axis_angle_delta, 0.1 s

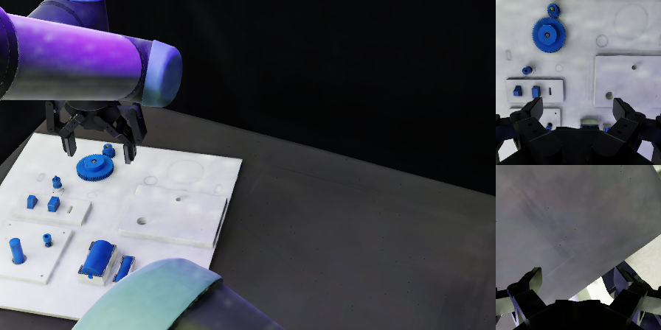R 328 -248 311, -1 1 -100, -67 -75 0, 85. L 481 383 125, 0 0 -100, 15 -99 0, 85. Camera -317 -148 911, 71 26 -66, 34 -94 0

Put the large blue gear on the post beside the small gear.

right position: 0.0 0.0 0.0
left position: -1.3 -1.2 0.8; rotation: -0.03 -0.95 0.31 0.2; gripper: 8.5
